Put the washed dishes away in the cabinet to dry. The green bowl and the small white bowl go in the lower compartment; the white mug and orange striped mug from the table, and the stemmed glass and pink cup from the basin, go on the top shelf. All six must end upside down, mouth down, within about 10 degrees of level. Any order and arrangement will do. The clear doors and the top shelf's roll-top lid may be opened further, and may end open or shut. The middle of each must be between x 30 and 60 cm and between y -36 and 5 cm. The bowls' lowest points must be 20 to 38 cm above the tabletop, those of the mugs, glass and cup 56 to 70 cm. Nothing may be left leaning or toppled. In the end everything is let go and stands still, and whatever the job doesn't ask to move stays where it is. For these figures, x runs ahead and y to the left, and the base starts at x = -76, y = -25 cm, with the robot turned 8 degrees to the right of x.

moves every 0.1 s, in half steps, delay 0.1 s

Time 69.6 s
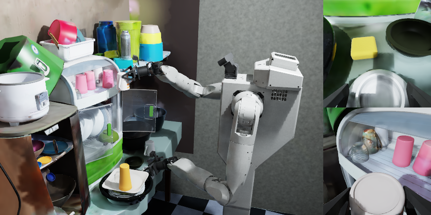C520 R438605682404515478478499597066e553657758 L471763679417543536540500592073e585733576 E493536

R497480503e500474511
R498484501e502476510
R503476501
R502474510
R501478508
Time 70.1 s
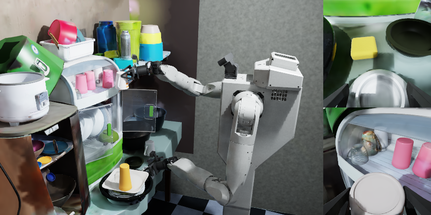C520 R437604681403514479478499598066e553654759 L471763679417543536540500592073e585733576 E493536

R500488504
R501492502
R500496500
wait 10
R501496502
hold
hold
R488496498 L499496503
R477496497 L498494505
